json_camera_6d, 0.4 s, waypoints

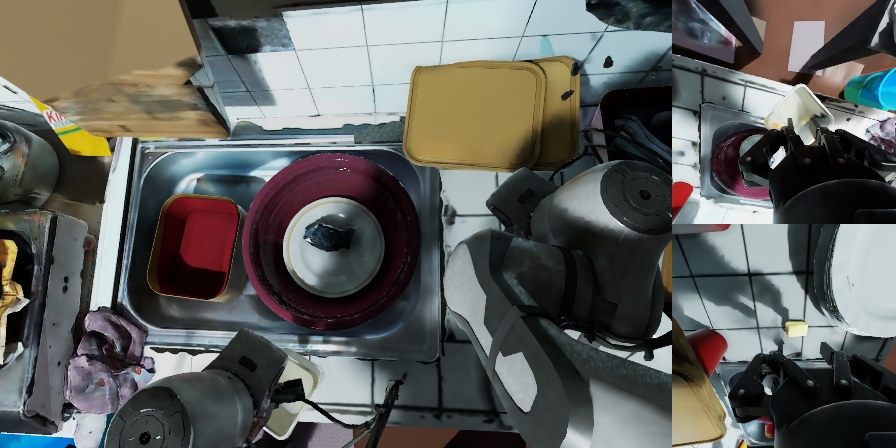R 264 55 715, 3 23 97, -6 97 -23, 69. L -97 250 678, 13 26 96, -97 25 7, 36. Camera 916, -14 -24 -96
{"right": {"position": [0.264, 0.055, 0.715], "rotation": [0.997, 0.056, -0.044, -0.065, 0.971, -0.229], "gripper": 0.069}, "left": {"position": [-0.097, 0.250, 0.678], "rotation": [0.217, 0.935, -0.282, -0.967, 0.245, 0.069], "gripper": 0.036}}

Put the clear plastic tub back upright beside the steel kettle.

{"right": {"position": [0.287, 0.064, 0.741], "rotation": [0.968, 0.140, 0.208, -0.092, 0.970, -0.225], "gripper": 0.064}, "left": {"position": [-0.093, 0.258, 0.724], "rotation": [0.236, 0.935, -0.264, -0.962, 0.263, 0.073], "gripper": 0.036}}
